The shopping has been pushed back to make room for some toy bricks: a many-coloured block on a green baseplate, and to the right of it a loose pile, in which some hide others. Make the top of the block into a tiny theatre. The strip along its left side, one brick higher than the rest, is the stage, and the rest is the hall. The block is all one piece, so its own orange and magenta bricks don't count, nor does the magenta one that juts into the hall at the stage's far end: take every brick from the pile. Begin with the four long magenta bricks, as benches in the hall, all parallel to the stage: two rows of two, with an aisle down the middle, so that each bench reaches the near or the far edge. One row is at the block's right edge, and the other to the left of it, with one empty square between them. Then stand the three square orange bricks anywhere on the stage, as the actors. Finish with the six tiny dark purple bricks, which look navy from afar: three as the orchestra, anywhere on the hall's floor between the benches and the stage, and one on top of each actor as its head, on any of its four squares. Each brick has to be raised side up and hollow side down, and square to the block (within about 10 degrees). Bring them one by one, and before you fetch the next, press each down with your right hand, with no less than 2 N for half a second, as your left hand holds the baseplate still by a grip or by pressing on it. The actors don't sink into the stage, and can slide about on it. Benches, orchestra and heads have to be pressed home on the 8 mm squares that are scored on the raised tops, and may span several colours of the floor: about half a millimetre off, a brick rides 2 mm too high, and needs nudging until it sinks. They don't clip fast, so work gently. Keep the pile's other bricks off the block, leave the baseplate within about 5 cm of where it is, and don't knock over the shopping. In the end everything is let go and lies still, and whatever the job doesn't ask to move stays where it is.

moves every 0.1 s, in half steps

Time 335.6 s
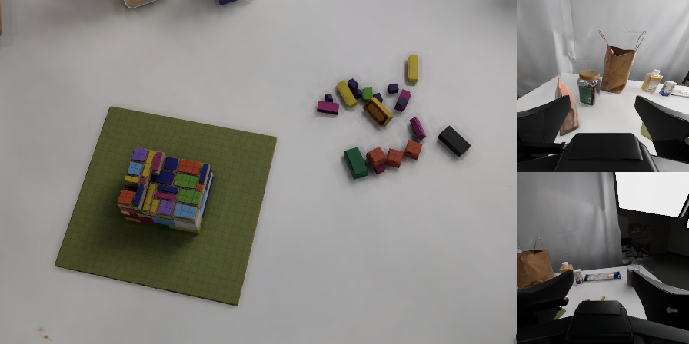C566 R558608318475499597596512525100 L412622277469517593594491533100

R490516506485496494500 L514510516488510497460
R482532512472490490500 L526518534477520494460
R476540518461488485500 L546526544472530495460
R474540520457488484500 L560526546476538496460
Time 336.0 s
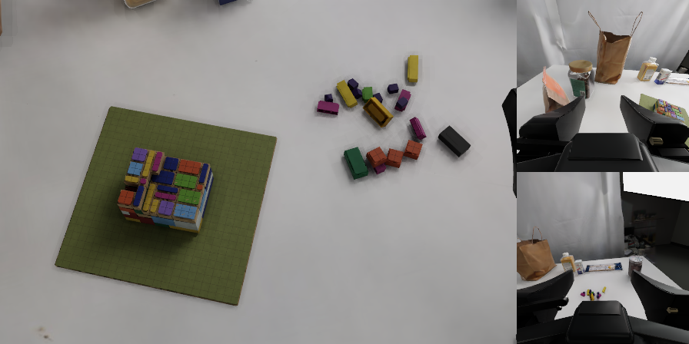C566 R555614319471515595596511527100 L416627282479531593597493524045

R474536520455488481500 L570530540480542499460
R474536518455488481500 L575532535480542499463
R474536518458488480500 L576534533479542500479
R474538520458488480500 L578534532479540500500
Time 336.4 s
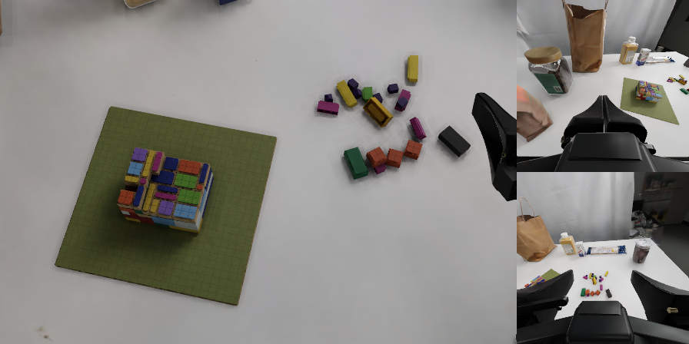C566 R551620322469541586595510530100 L428635287502545589600495501000

R474538520458488480500 L577532536479538502500
R474536520460488481500 L576532540476536504500
R480524513471490486500 L555520534485524502500
R480522513475492487500 L553522535487522503500
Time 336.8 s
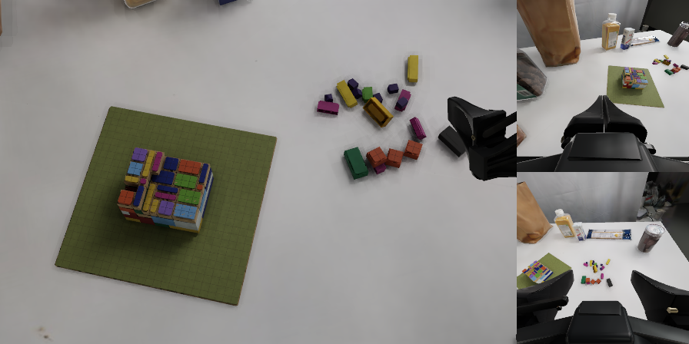C566 R548625324470561573594507533100 L439641291516557581599495484000

R480524513475492487500 L558528537486522505500
R480526513473492486500 L562530538486524505500
R481526516473492486500 L564536540488524505500
R479528515471490484500 L564544540490522506500
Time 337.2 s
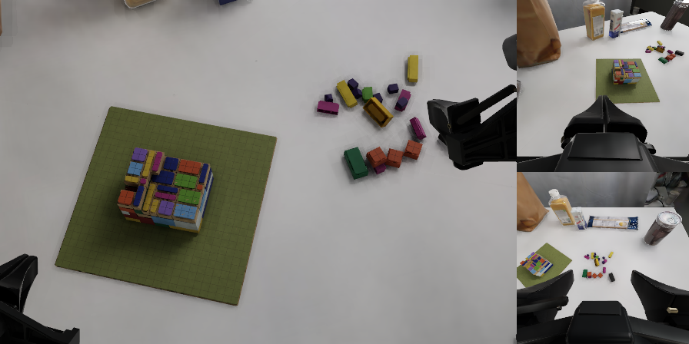C566 R545630326472573562593506536100 L448647297524565572596496471000

R479528515473490484500 L562546538490520506500
R477534516470490481500 L552550531494518507500
R474540518465488478500 L539554525496514507500
R474546520461488477500 L524538517499508504500
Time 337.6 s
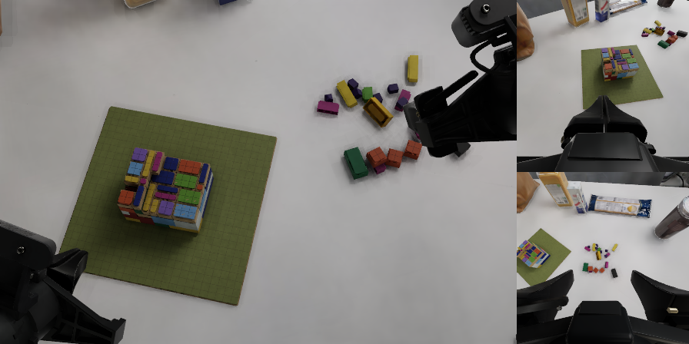C566 R541635329475584548592504540100 L455656300527571565593498463000

R474548520459488474500 L515516512
R474552518459488474500 L508500508
R477552516459488474500 L506498508
R487536511472492482500 L505498505
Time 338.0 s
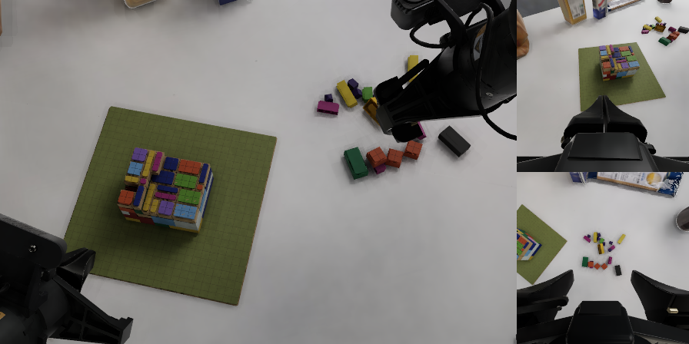C566 R537644332486596523590502544100 L456659301528571564592499461000

R490534508476492483500 L505498505
R492534506476492481500 L505498505
R492536506476492481500 L503498503
R497524503483494487500
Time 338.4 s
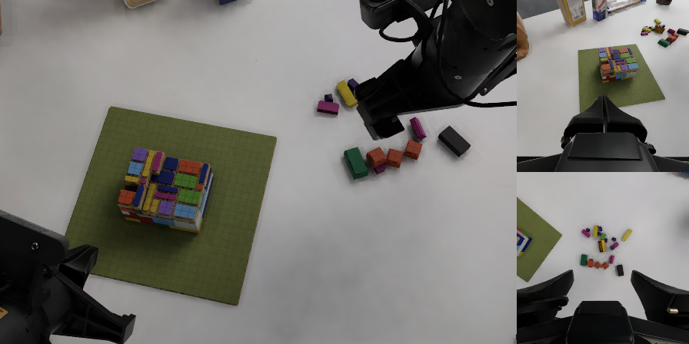C566 R535649333493599511588501547100 L457658302528571565592499461000

R500520500486496490500
R500518500490496491500
R500520500490496491500
R500520500490496491500
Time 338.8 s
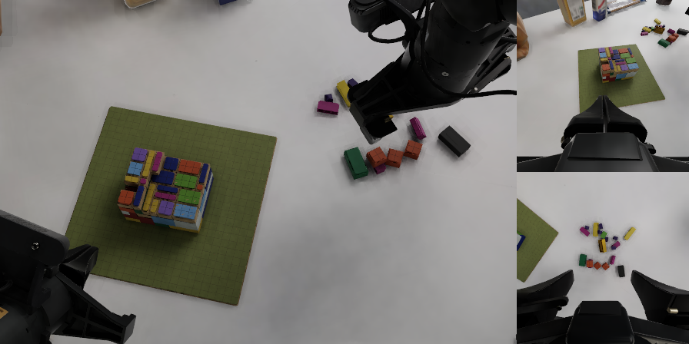C566 R535652334497600505588500548100 L457658302528571565592499461000

R500518500490496491500
R500518500488496491500
R500514500492496492500
R502508501495498495500
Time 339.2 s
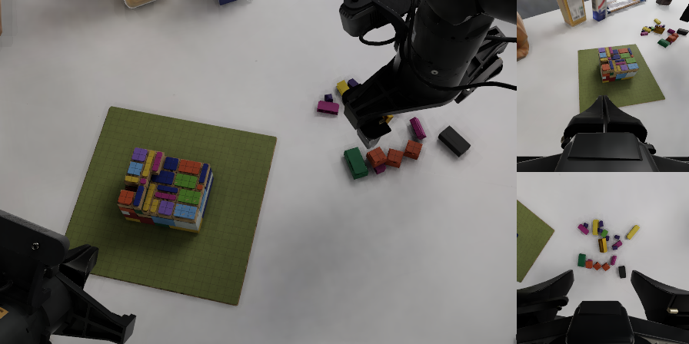C566 R534655334500600500587500548100 L457658302528571565592499461000

R502504499
hold
hold
R506506502499514498500 L489508511500496500500
R508512502499528498500 L479516525500490500500
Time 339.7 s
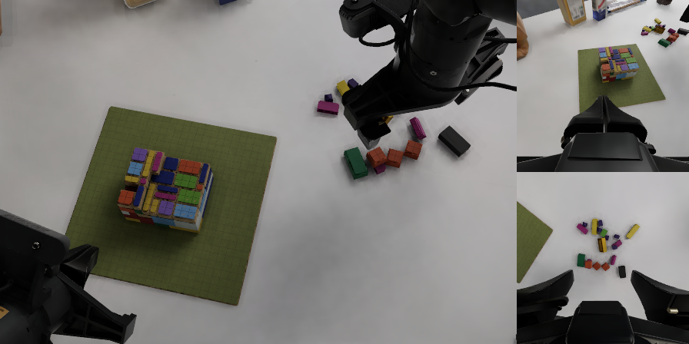C566 R534655334501600500589499546100 L456659302527571565593499462000

R510514501499540498460 L472524534500486500500
R510516501498546499460 L469524537500486500500
R509512498498532499460 L479516525502490499500
R509516496500532500460 L483516518501492498500
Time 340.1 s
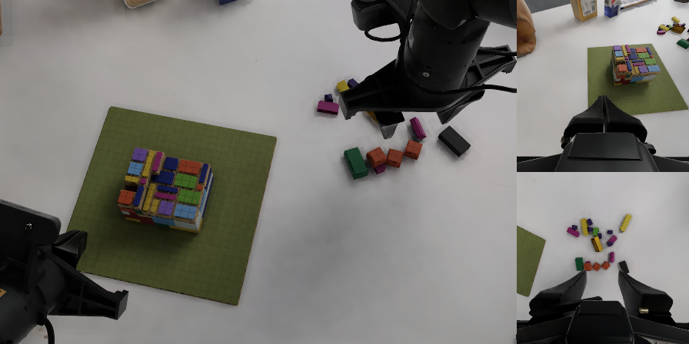C566 R535657333502600498596499527046 L452663307523571567595499468000

R511516499500536500473 L488520513501494498500
R513520499500544500489 L489520509
R515520500500548500500 L493516504
R515520500500548500500 L494512500
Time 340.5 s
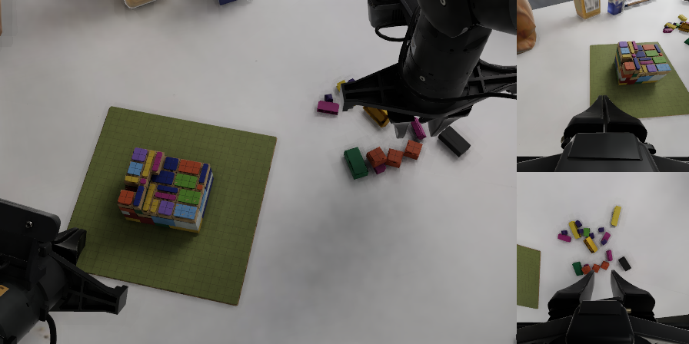C566 R536659333502600498600498505027 L451665309522571567595499470000

R513520499500548500500 L495512496
R512520501500548500500 L493512494
R512520501500548500500 L494514492
R510520501501544498500 L492516490
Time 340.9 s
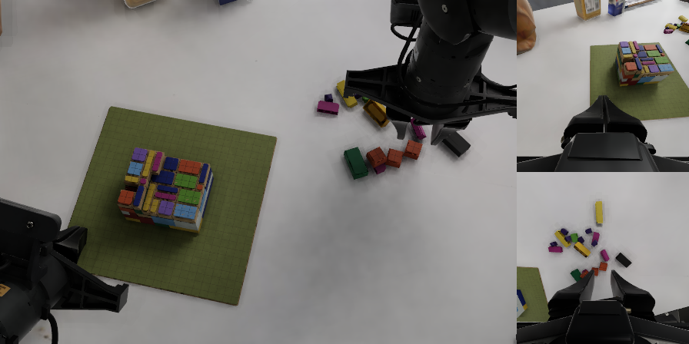C566 R537662333501600497598498480027 L451666309522570568595499470000

R510520501501542498500 L493516488
R508516500500530500500 L493514488
R506512500500518500500 L494510490
R506508500500508500500 L494510490
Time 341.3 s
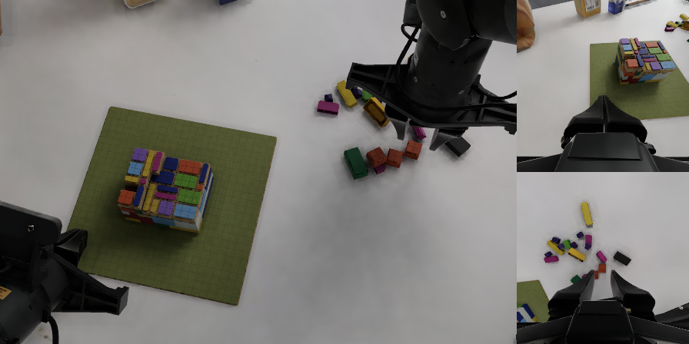C566 R538663333502600497594497466027 L451667309522570568595499470000

R506506500 L494508490
R504506499 L494508490
R504506499 L496506493
R504504499 L497504495
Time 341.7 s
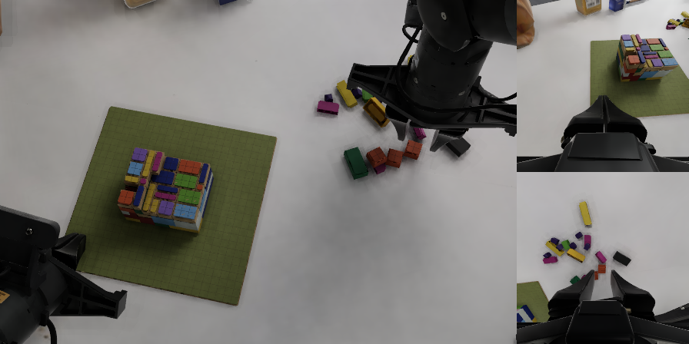C566 R538664333502600497594497465027 L451668308522570568595499470000

R504502499
hold
hold
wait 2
R496510501502500501500 L500502500
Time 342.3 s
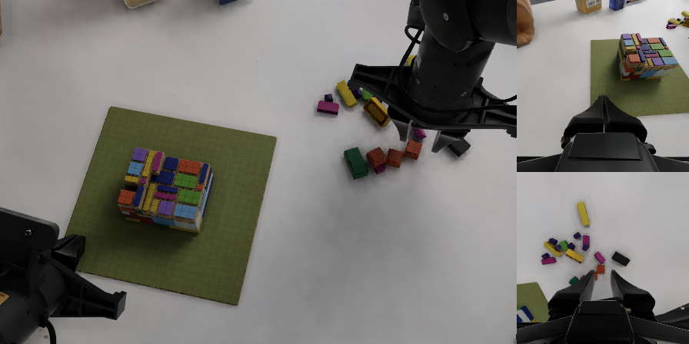C566 R538664333502600497593497464027 L451668308522571567595499470000

R493520502503500503500 L500504500
R491524502 L500506500
R491518502 L500504500
R492516500 L500504500
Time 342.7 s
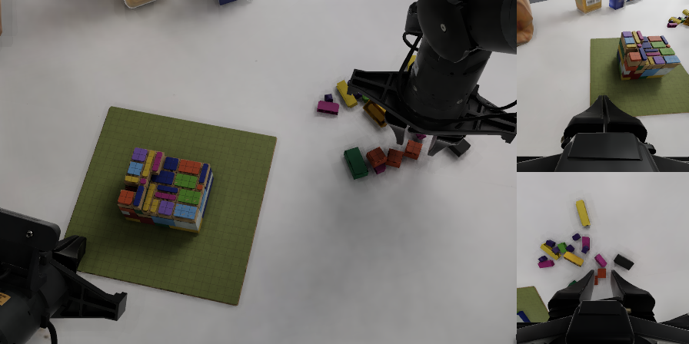C566 R538667334501600498593499464027 L451669308522571567595499470000

R494516498 L500504500
R496518499 L500504500
R496518499 L500504500
R496514499
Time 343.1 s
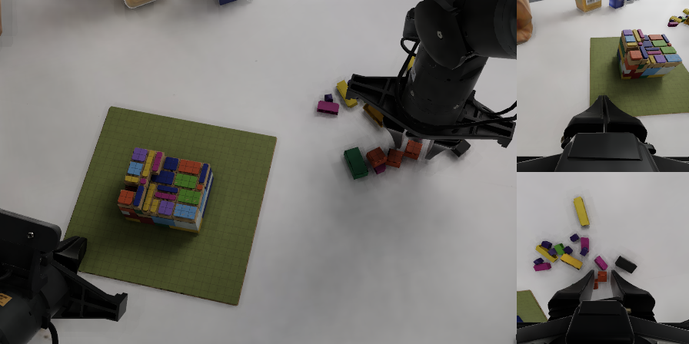C566 R538670334501600498593499464027 L451670308522570567595499470000

R496508499
R497504497
R494502498
R495502496
R497502497
hold
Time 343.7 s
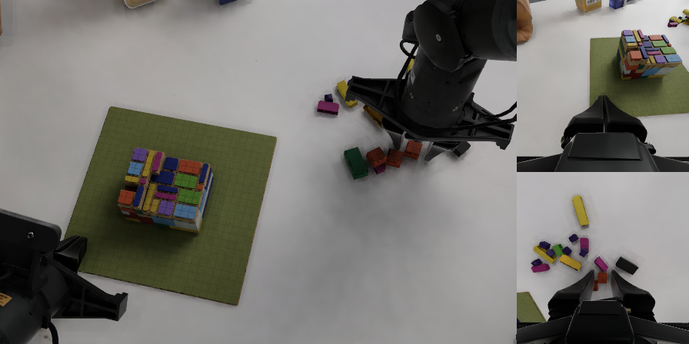C566 R538671334501600499593499464027 L451670308522570568595499470000

R496500499500500500481
R496500499500500500481
R498500499500500500491
R498500499500498500495
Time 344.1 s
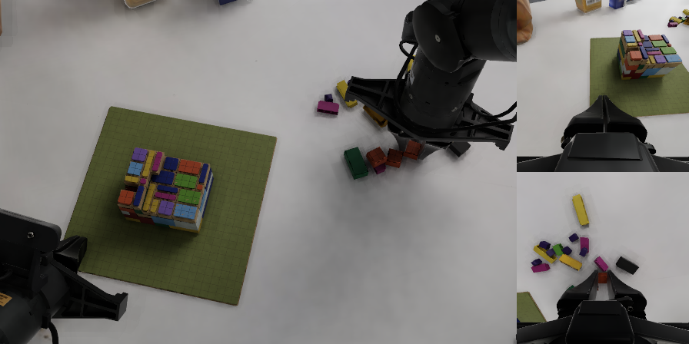C566 R538671334501600499593499464014 L451670308522570568595499470000

R498500499500498500494
R498500499500498500494
R500500500500500500504
hold
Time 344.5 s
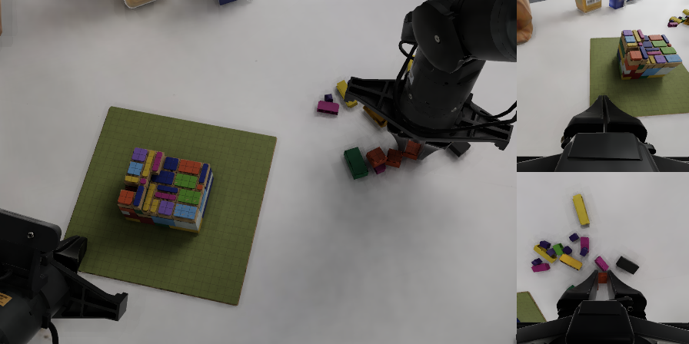C566 R538671334501600499593499464014 L451670308522570568595499470000

hold
hold
R501482498 L500506500
R501464498 L500508500
R498454491502484499500 L500512500
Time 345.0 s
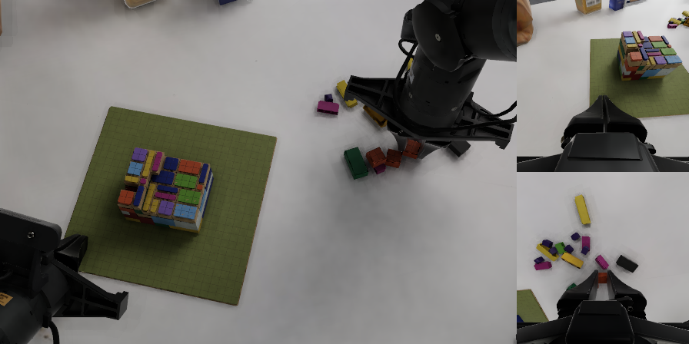C566 R537669333500600499593499464014 L451670308522569569595499470000

R493452488507470498500 L499514498
R484462477511458497500 L497514495
R478474465511454497500 L498514493495500503500
R475488454511454497500 L496514491493500502500
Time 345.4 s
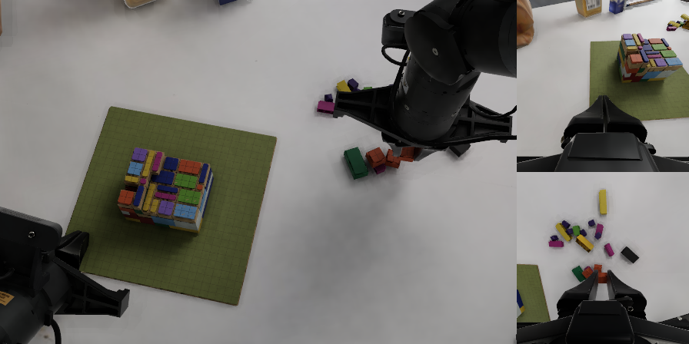C566 R534664328501600503599499484014 L451670309523568570595499470000

R472498451511454497500 L496514491493500502500
R479498469511468499500 L497514489493500502500
R480504476510470501500 L498514491493500502500
R481508478510472501500 L498512491493500502500
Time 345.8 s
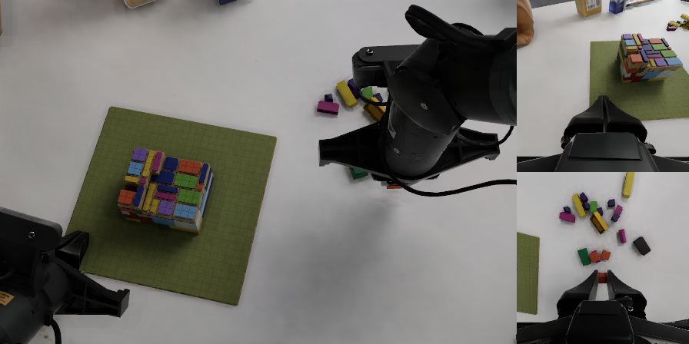C566 R530665321501600507600499503014 L451670309523568570595499470000

R483510479510470501500 L498512491493500502500
R486512484510474503500 L498510493
R489512493508480502500 L498510493
R492510498508486502500 L498510493
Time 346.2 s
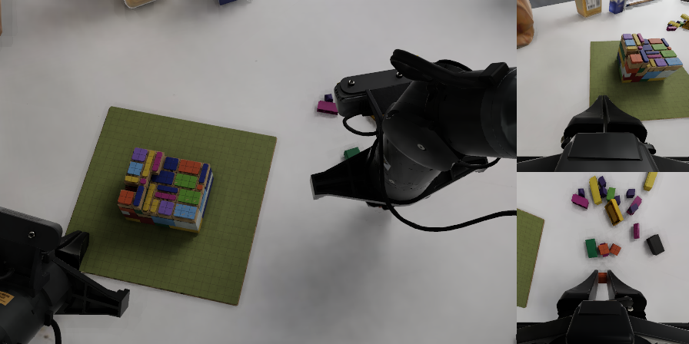C566 R528668318499599511599499516014 L451670309523568570595499470000

R494510498506488502500 L498510493
R499510498504490501500 L498510493
R500514500502494501500 L498510493
R501516502 L498510493
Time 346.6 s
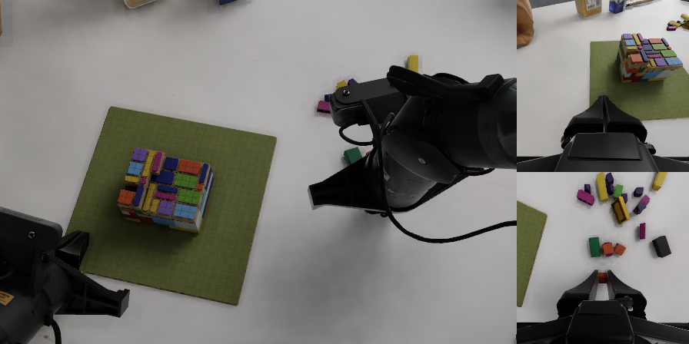C566 R527669317498599512598500520014 L451670309523568570595499470000

R501514502 L498510493
R501508502 L498510493
L497510495
L498510493
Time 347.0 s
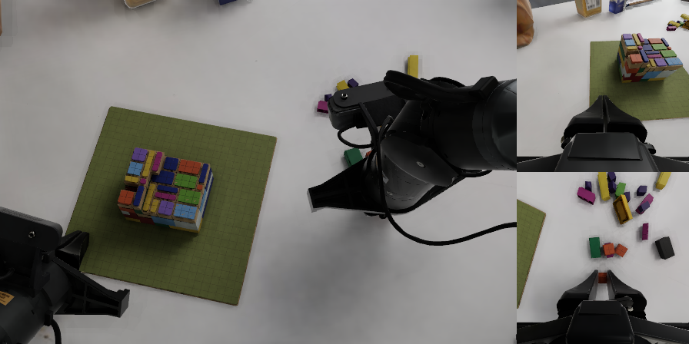C566 R527670318498599512598499521014 L451670309523568570595499470000

L496510493
L498510493
L498510493
L498510493
L498510493
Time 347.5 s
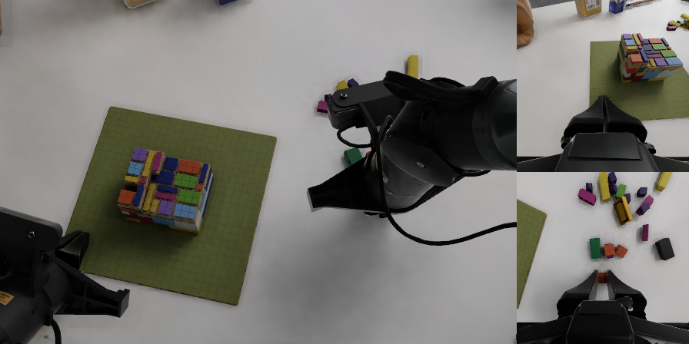C566 R527670318498599513598499522014 L451670309523568570595499470000

L498510493
L498510493
L497510495
L498510493
L496510493
L498510493
L498510493
L498510493
L498510493
L498510493
L498510493
L498510493
R502500499500500500514 L498510493
R502502499500500500508 L498510493
L498510493
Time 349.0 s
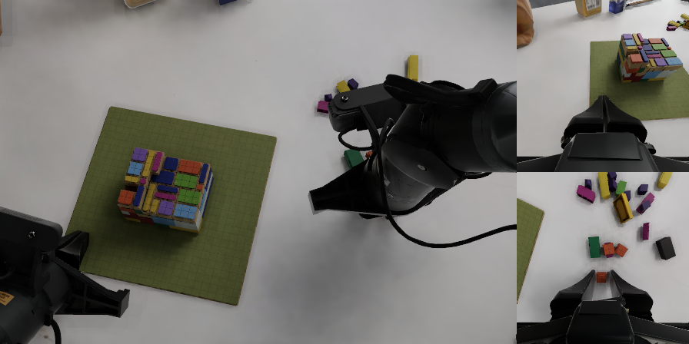C566 R527671317498599513598499522023 L451670309523568570595499470000

R498496501 L498510493
L496510493
L498510493
L498510493
L498510493
L498510493
R500486500 L498510493
R502474501 L496510493
R501470502494486498500 L498510493
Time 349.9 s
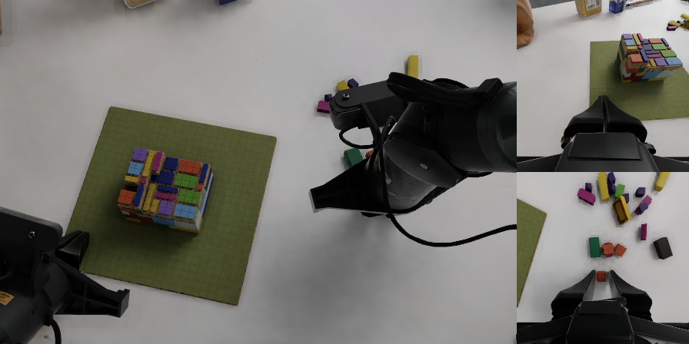C566 R528669318498599513597499523023 L451670309523568570595499470000

R501472502488474497500 L498510493
R501474504483464495500 L498510493
R500476506483460495500 L498510493
R502478509483458493507 L498510493
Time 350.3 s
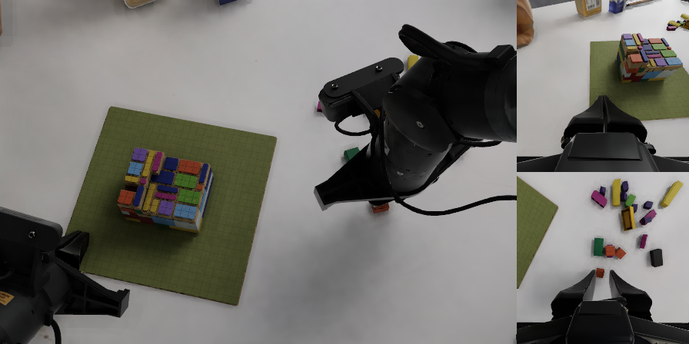C566 R528665319500600505591498541024 L451670309523568570595499470000

R506480510483458493507 L498510493
R509484513482458491500 L498510493
R513484514482458489500 L498510493
R512486516483458487500 L498510493
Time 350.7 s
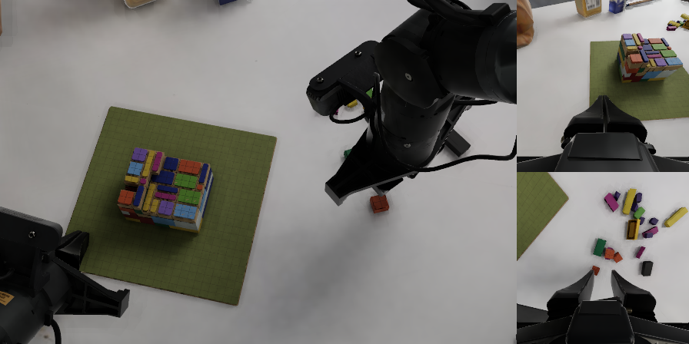C566 R530663321505600497579498562029 L451670309523568570595499470000

R514486516485458488500 L498510493
R516488519485458488500 L498510493
R519488522487456486500 L496510493
R520488524488456484500 L498510493
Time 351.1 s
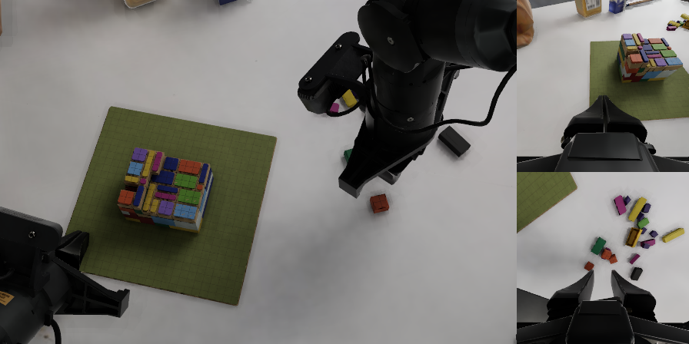C566 R532661324513599491562499578029 L451670309523568570595499470000

R520488526488456482500 L498510493
R520490526490456483500 L498510493
R518492526490456483500 L498510493
R518494526491456481500 L498510493
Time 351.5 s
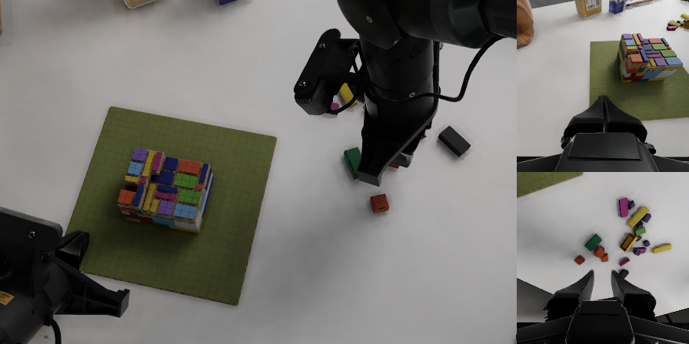C566 R534659328524596490542498591029 L451670309523568570595499470000

R518494526493456481500 L496510493
R518494524493456481500 L498510493
R516496523495454482500 L498510493
R516498523495454480500 L498510493
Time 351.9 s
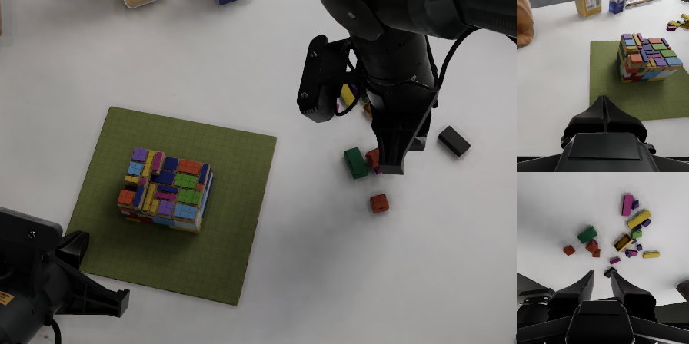C566 R538659332535593494520498598029 L451670309523568570595499470000

R515498523497454481500 L498510493
R513500522500456479500 L498510493
R510502524499456481500 L496510493
R511504522501456480500 L498510493
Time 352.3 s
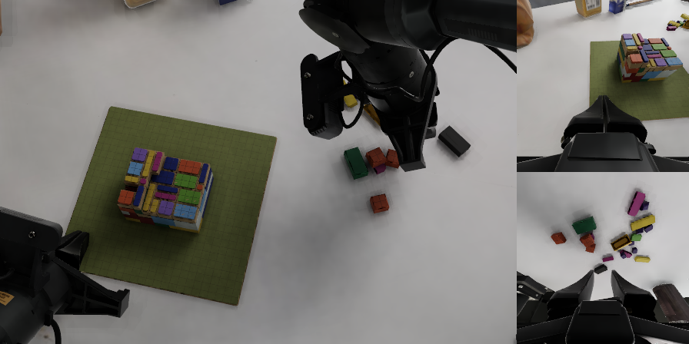C566 R540659336545589504496498600029 L451670309523568570595499470000

R509506519501456482500 L498510493
R505506512501468488500 L498510493
R504512509501476490500 L498510493
R502516507500480492500 L498510493
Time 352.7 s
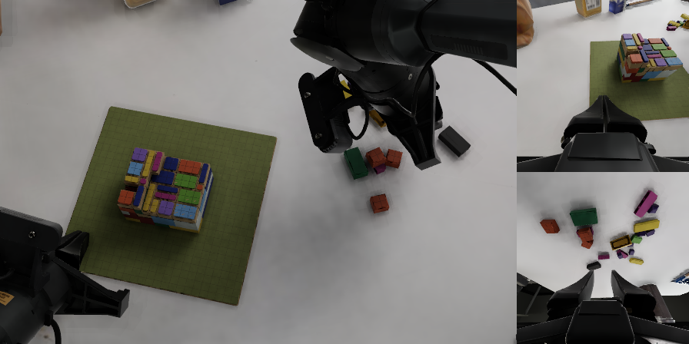C566 R541660338550586512480498598029 L451670309523568570595499470000

R502518507500480492500 L498510493
R503516505502482494500 L498510493
R501512504501486496500 L497510495
R499508502501492498500 L497510495
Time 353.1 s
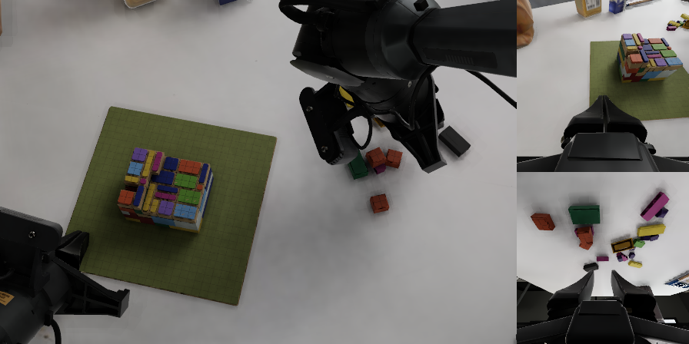C566 R542662339552584517472498596029 L451670309523568570595499470000

R498504499 L498510493
L498510493
L496510493
L498510493
L498510493
L498510493
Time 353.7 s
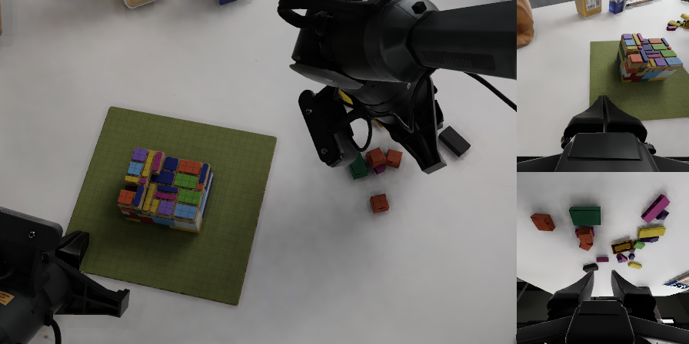C566 R541662339552584518471498596029 L451670309523568570595499470000

L498510493
L497510495
L498510493
L496510493
L496510493
R501512502498500499500 L498510493
R501522502496502499500 L498510493
R501526502 L498510493
R499518502 L498510493
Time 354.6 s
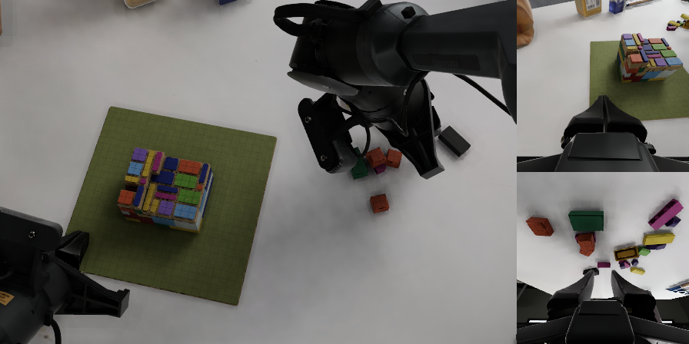C566 R542666338553583516470500595029 L451670309523568570595499470000

R499514504 L498510493
R499514504 L498510493
R499516504 L496510493
R501516502 L498510493
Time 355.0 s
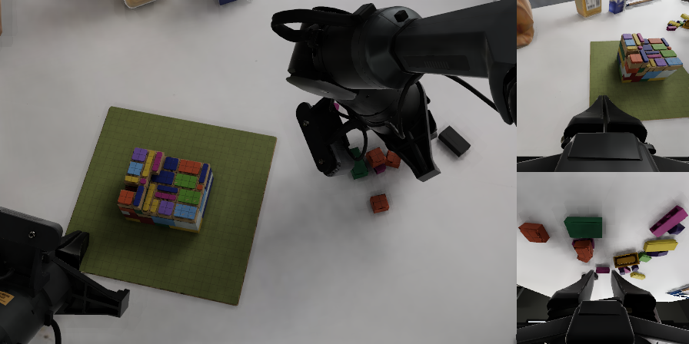C566 R541668339552584516469500595029 L451670309523568570595499470000

R502514501 L498510493
R502508501 L498510493
R502504501 L498510493
L498510493
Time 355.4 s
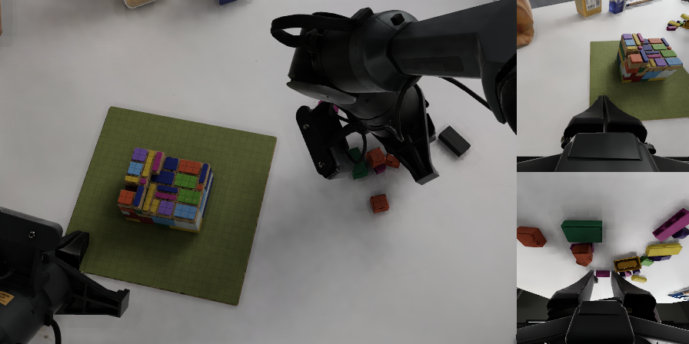C566 R541670338552584516469500595029 L451670309523568570595499470000

L498510493
L496510493
L498510493
R502500501500502500483 L498510493
R502500501500500500483 L498510493
R501500502500500500490 L496510493
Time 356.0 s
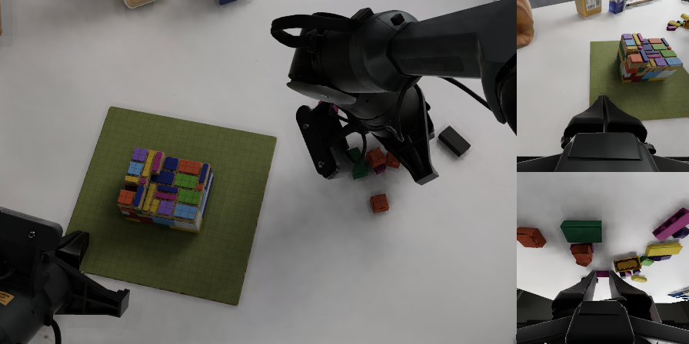C566 R541670339552584517470500595022 L451670309523568570595499470000

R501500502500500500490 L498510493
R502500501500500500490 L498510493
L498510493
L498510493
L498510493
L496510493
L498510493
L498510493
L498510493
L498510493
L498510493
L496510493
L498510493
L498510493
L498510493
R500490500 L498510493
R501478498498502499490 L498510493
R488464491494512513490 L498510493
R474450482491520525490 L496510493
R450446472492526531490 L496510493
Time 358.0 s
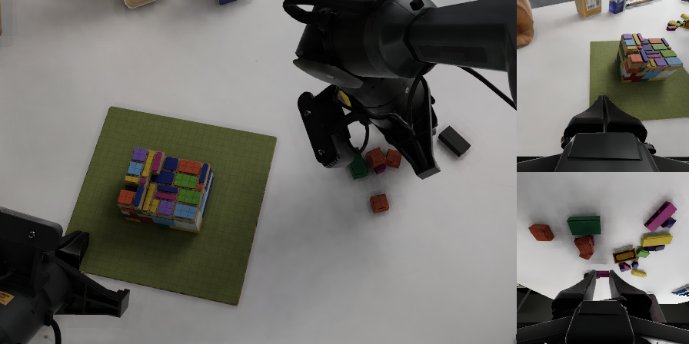C566 R540665337547588512476500597022 L451670309523568570595499470000

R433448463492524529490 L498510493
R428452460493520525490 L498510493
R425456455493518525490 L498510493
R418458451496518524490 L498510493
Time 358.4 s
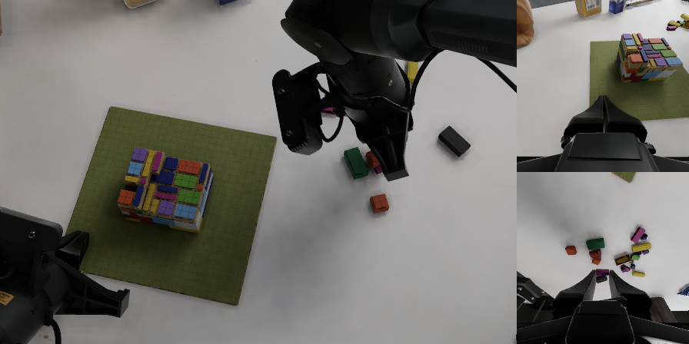C566 R530659332535593504488501599018 L451670309523568570595499470000

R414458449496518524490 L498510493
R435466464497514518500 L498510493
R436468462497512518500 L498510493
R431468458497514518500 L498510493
